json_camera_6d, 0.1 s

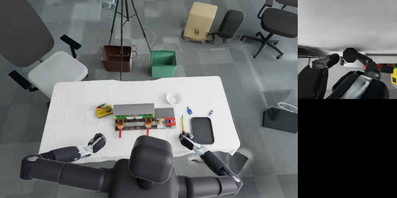R 253 255 1208, -8 -55 83, -100 7 -5, 32, tips 17 14 127, 21 76 147, 6 39 86, -11 34 83, -29 33 81. L -316 237 1072, -18 -45 87, 98 -19 11, 26, tips -35 10 128, -33 68 144, -11 34 85, 6 36 82, 22 39 80. Camera 1197, 2 -46 -89
{"right": {"position": [0.253, 0.255, 1.208], "rotation": [0.028, 0.831, 0.556, -0.996, 0.069, -0.052], "gripper": 0.032, "thumb": [0.017, 0.014, 0.127], "index": [0.021, 0.076, 0.147], "middle": [0.006, 0.039, 0.086], "ring": [-0.011, 0.034, 0.083], "little": [-0.029, 0.033, 0.081]}, "left": {"position": [-0.316, 0.237, 1.072], "rotation": [-0.115, -0.873, -0.474, 0.976, -0.188, 0.109], "gripper": 0.026, "thumb": [-0.035, 0.010, 0.128], "index": [-0.033, 0.068, 0.144], "middle": [-0.011, 0.034, 0.085], "ring": [0.006, 0.036, 0.082], "little": [0.022, 0.039, 0.080]}}

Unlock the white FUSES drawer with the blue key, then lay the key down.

{"right": {"position": [0.251, 0.253, 1.206], "rotation": [0.025, 0.829, 0.559, -0.996, 0.072, -0.061], "gripper": 0.041, "thumb": [0.017, 0.015, 0.127], "index": [0.021, 0.075, 0.147], "middle": [0.006, 0.039, 0.086], "ring": [-0.011, 0.034, 0.083], "little": [-0.029, 0.033, 0.081]}, "left": {"position": [-0.316, 0.237, 1.072], "rotation": [-0.113, -0.872, -0.475, 0.976, -0.187, 0.110], "gripper": 0.034, "thumb": [-0.035, 0.011, 0.128], "index": [-0.033, 0.068, 0.144], "middle": [-0.011, 0.034, 0.085], "ring": [0.006, 0.036, 0.082], "little": [0.022, 0.039, 0.080]}}
